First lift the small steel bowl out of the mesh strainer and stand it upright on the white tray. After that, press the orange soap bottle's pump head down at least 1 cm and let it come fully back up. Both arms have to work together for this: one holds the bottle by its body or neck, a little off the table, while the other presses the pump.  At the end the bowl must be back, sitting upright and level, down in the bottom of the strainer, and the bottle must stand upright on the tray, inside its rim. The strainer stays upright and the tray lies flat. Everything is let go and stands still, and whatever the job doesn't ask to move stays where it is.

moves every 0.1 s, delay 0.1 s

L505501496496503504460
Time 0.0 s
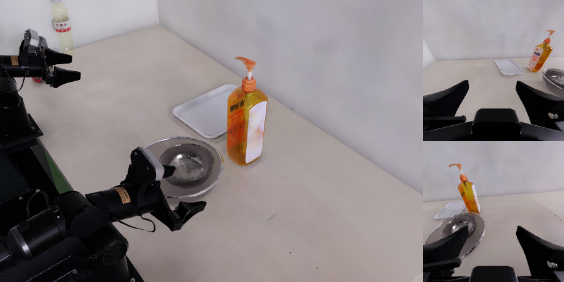C539 R489653398573531561561513422102 L404639511588519544546493412102

L509503491492506508460
L513503487489508510460
L515502485488508511460
L520504480485509515472
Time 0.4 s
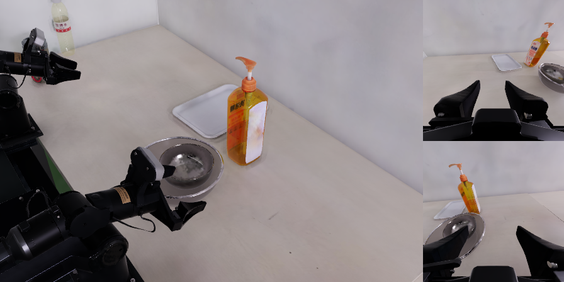C539 R489653398573531561561513422102 L407641509588530537541491409046

L524505475483511518489
L529506470482511522500
L532508467482509523500
L538509464485505525500
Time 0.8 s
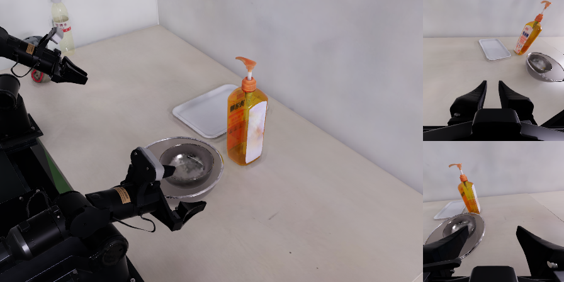C539 R489653398573531561561513422102 L416643502583554517531481407027

L542511461487503527500
L548512455490498525500
L552514451492495524500
L554515448495490520500
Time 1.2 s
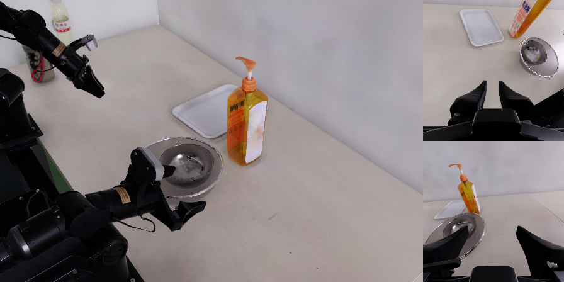C539 R489653398573531561561513422102 L435648487560580504535478409027

L555516449497487517500
L555515449499483511500
L555514450500480507500
L552514453500478502500
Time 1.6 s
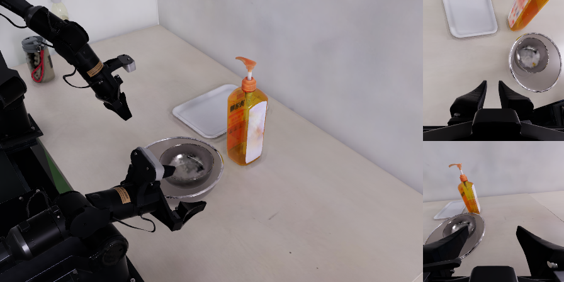C539 R489653398573531561561513422102 L452653472547588509549483415027

L549513456501478500500
L539511465501481498500
L530508473500484497500
L516505486501490498500
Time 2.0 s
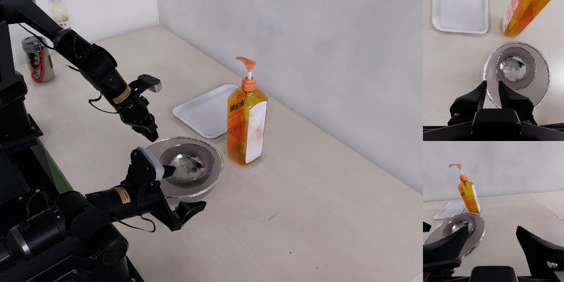C539 R489653398573531561561513422102 L468658457545587520567482429027

L507502495501494499500
hold
hold
hold
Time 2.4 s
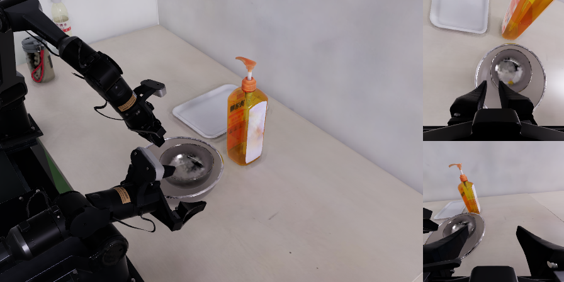C539 R489653398573531561561513422102 L470658455545587522570481432027

hold
hold
hold
hold
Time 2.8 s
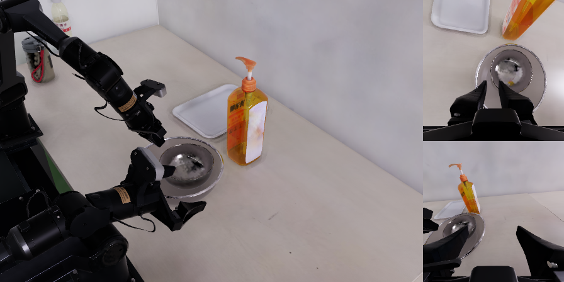C539 R489653398573531561561513422102 L470658455544587523571482432027

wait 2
L501505500500497500500
L503509501500493500500
L505516502500488500500
L507521503500486500500
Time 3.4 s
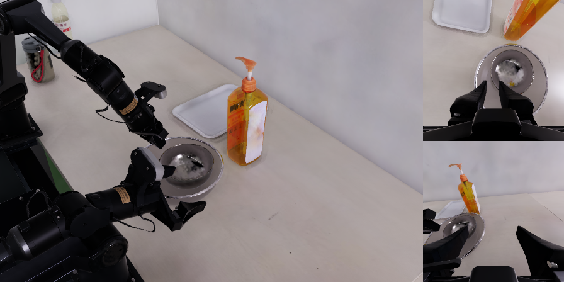C539 R489653398573531561561513422102 L470660455543587525574482435027

L509524505500488500500
L510526506500492500500
L511525508499496500500
L512524507
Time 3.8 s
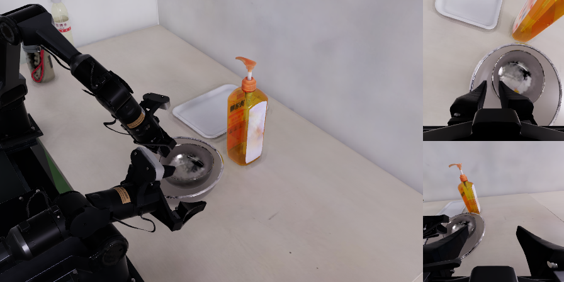C539 R489653398573531561561513422102 L472668456539587531581484444027

L514523508
L512523508
L508515506
L505508504
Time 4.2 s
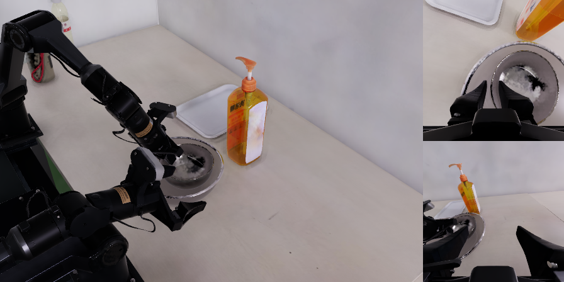C539 R489653398573531561561513422102 L475675458539587531582483445027

L502503503
L501502503
L501502503500500500473
L501502503500500500473
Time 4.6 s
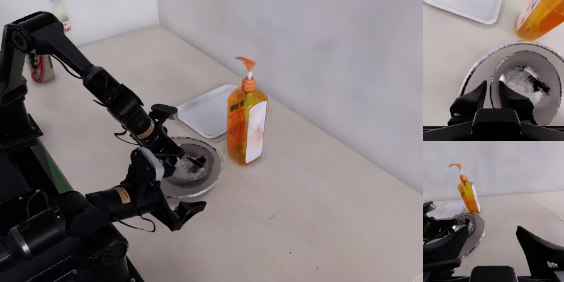C539 R489653398573531561561513422102 L476676458539587531582483445020

L501502503500500500488
L500503503500500501491
L499502502500500501491
L498502502500500501491
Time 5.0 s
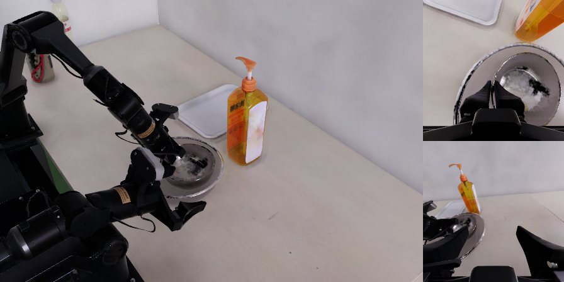C539 R489653398573531561561513422102 L476676459540587530581482445009

L498502502
L498502501
L498502501
L498502501
L498502501
L498502500
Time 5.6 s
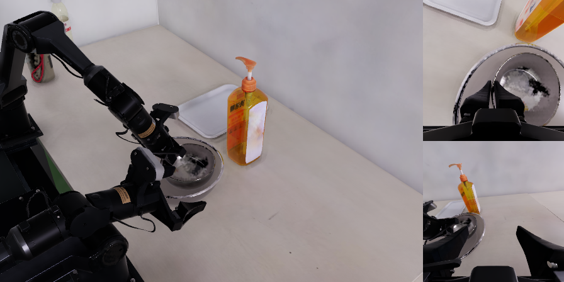C539 R489653398573531561561513422102 L477676459540587530581481445009

L499502500
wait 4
L498490499500500499491
L498479498500500498491
L497461497499500496491
L497444495498500493492
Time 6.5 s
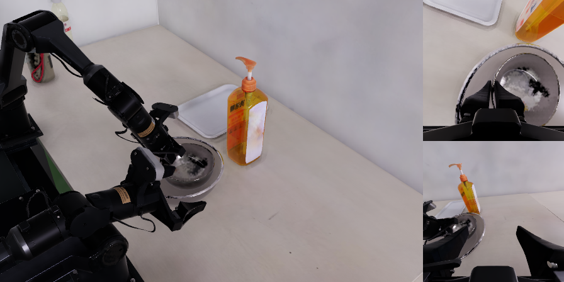C539 R489653398573531561561513422102 L476675459539587530582482445009

L499431493497500490492
L502424489496500488492
L502427501496501490492
L502429514496502492492
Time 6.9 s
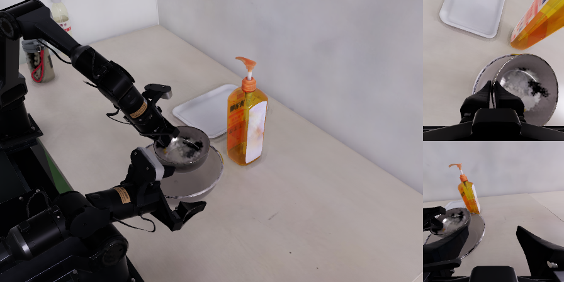C539 R489653398573531561561513422102 L473661460542586530581479445009

L501447536498503496492
L502463555499502499492
L503477566500502500492
L502484568500502500492
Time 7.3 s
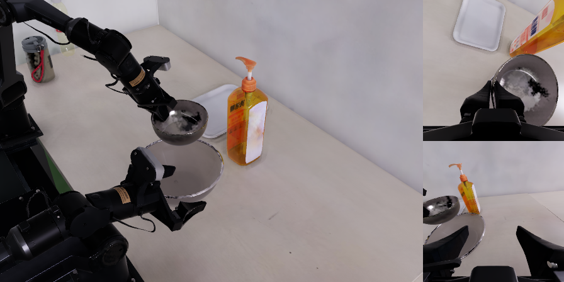C539 R489653398573531561561513422102 L472650473541587528580481443009

L508487566500502498492
L515487563499502496492
L522490562499503495492
L527493561499503494492
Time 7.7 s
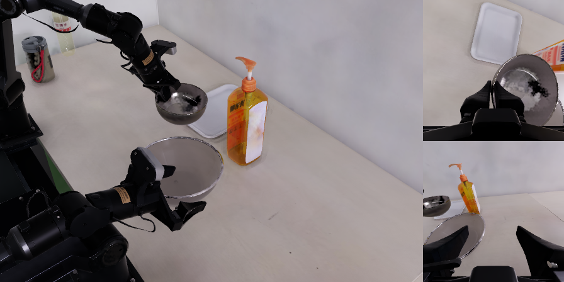C539 R489653398573531561561513422102 L472652500535589528581487442009

L535496560500503493492
L541497558500503492492
L545497557500504492492
L546498557500504492492
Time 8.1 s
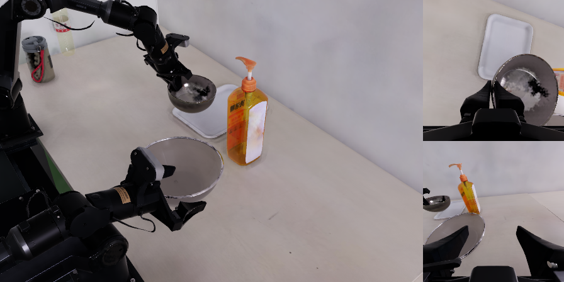C539 R489653398573531561561513422102 L479657518534590527580488441009

L541506548500504491492
L535513540501504491492
L526519523501503492492
L521520510502501492492
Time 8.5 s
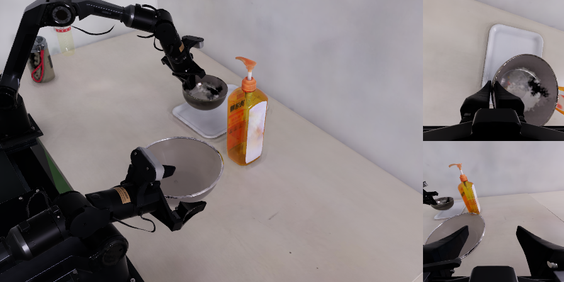C539 R489653398573531561561513422102 L487668534535591523577487438009

L518511503502500491492
L516504501502500491492
L514502500501500493492
L510506499501499495492
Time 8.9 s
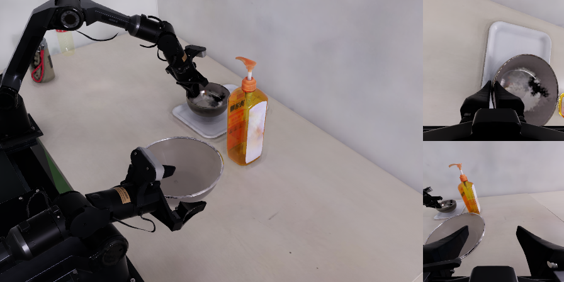C539 R489653398573531561561513422102 L490675536539589523576484437009

L507505498501499497492
L505504498
L503503498
L502503498
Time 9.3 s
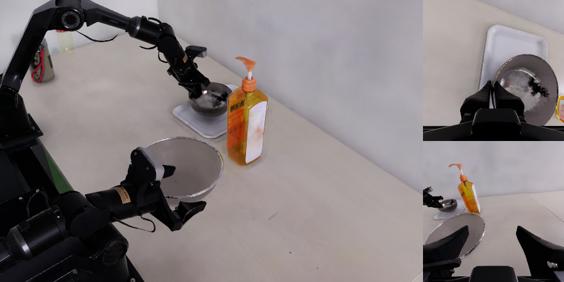C539 R489653398573531561561513422102 L491676536542588524576481438009

L502503498
L502503498
L502503498
L502503498
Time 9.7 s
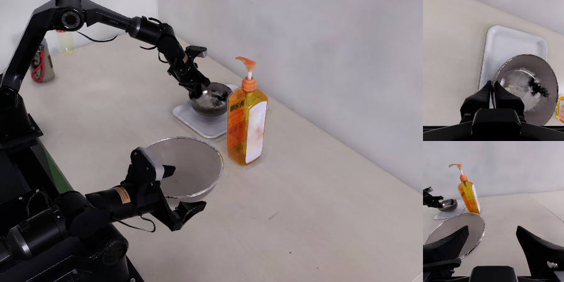C539 R489653398573531561561513422102 L492675536542587525576481438009

L501503498
L500503499
L500503499
L500503499
L500502499
L500502499
L500502499
L500502499
L500502499
L500502499
L499502499499501501524
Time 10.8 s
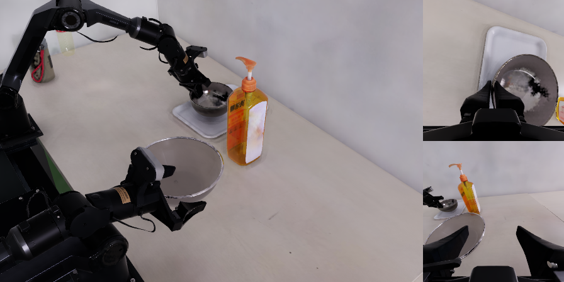C539 R489653398573531561561513422102 L492675536542587525576481438009

L499502499500501501524
L500500499500500500517
L503488500
L504485501500500497500
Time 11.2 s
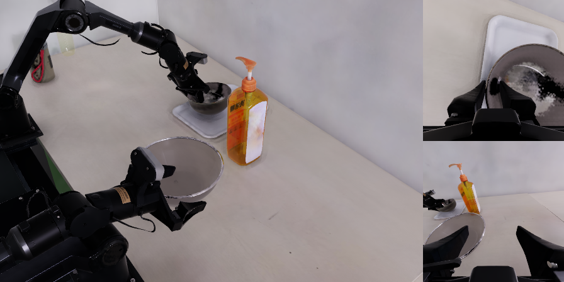C539 R489653398573531561561513422102 L491680535539589524576484437032

L504486501500500497500
L503488501
L498482500
L494475497
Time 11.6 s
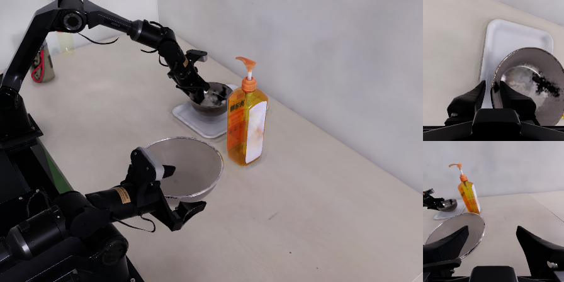C539 R489653398573531561561513422102 L491678535540588524576483437032

L486464493
L480458490
R504497509500498499500 L483452483499499498500
R508494518500495499500 L488450477498498496500
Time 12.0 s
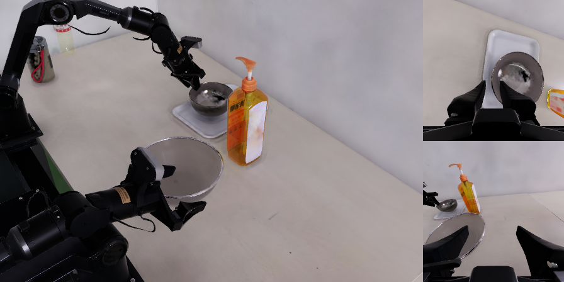C539 R489653398572532561561513422102 L487663533542587525575481437032

R514488531500492497500 L504449465494495489500
R518483540501490495500 L517450457490492484500
R521477546502490494500 L526450451486490480468
R523473549503490493500 L532447449484490478468
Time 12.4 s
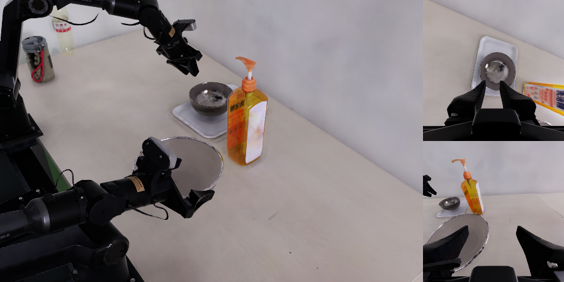C539 R493652406567534566566512426102 L488648523551583523576470442024

R523472550503491493500 L535444449483490476483
R523474550503492493500 L537442449482491476500
R523476550502493494500 L537441450480492476500
R523477549502494494500 L536440450478492477500
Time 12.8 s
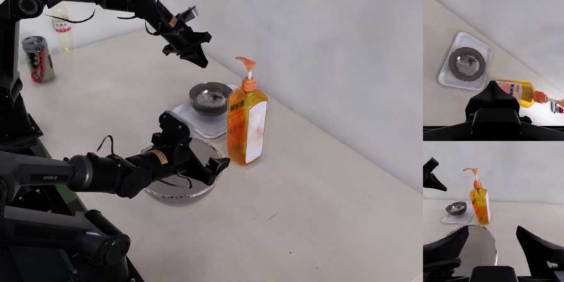C539 R501646422562531573574508434102 L497633507567573515571444458000

R523477549502494494500 L535441450477493478500
R523478549502495494500 L535444449476494479500
R523478549502495495500 L534451452476495481500
R522478549502495494500 L532455455476496482500
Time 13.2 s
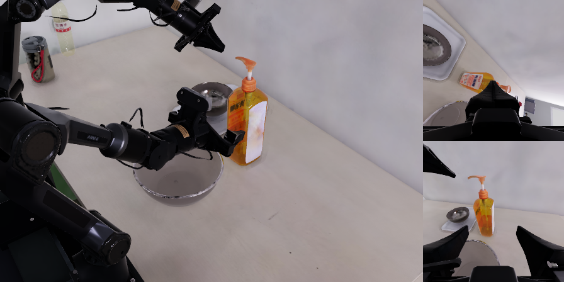C539 R510641439558529577579504439102 L508613488583555504555418482000

R522479548502496495500 L526465465480497486500
R521480548502496495500 L521473473484498489500
R518482541502497496500 L514485485491499493500
R515486534501497497500 L509493492495500496500
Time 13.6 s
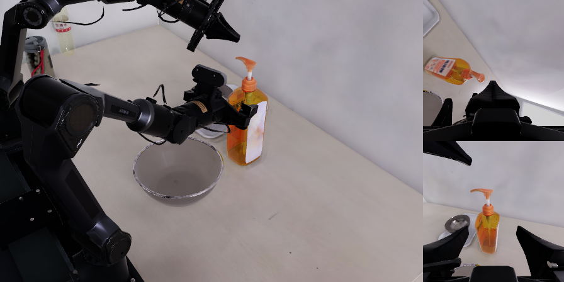C539 R516636453556525579581502442102 L514605479589546498545411498000

R509492520 L506498497498500498500
R504497510 L505499498
R500499505 L505500499
R500499503 L504500499
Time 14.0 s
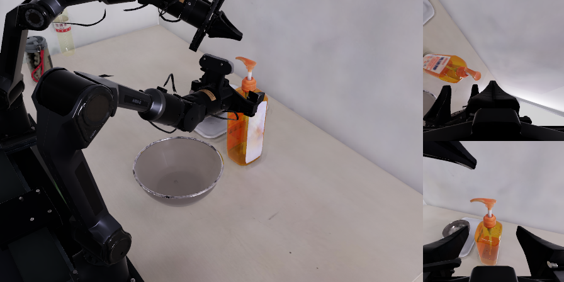C539 R520634459555524580582501443102 L515604478590544497544410500000

R500498503 L503501499
R500499503 L502499499
R500500502 L502498499
hold
